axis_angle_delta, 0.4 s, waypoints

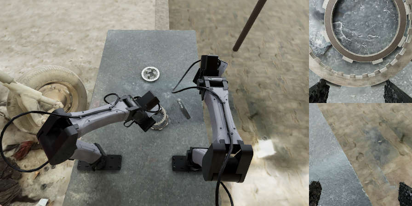R 331 -290 203, 58 -38 -72, -55 -84 0, 84. L 183 7 62, 16 -17 -97, -74 -68 -1, 59. Camera -129 -41 842, 47 1 -88, 1 -100 0

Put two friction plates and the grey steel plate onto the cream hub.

right position: 0.0 0.0 0.0; rotation: 0.19 -0.92 0.35 0.1; gripper: 8.4
left position: 0.5 0.1 0.2; rotation: -0.56 -0.83 0.04 2.7; gripper: 4.6
